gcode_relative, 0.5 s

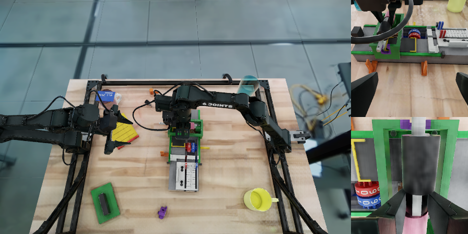R 78 -22 119, 0 -1 -100, 100 -5 0, 20. L 9 198 196, 2 -84 -53, -100 -1 -1, 80. Camera -262 10 937, 42 0 -91, 0 -100 -1

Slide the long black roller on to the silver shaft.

T1 G91 G1 X-0.4 Y-1.1 Z-2.5 A-0.2 B-0.1 C-0.5 S0.0
T2 G91 G1 X0.0 Y0.0 Z0.0 A0.0 B0.0 C0.0 S81.0
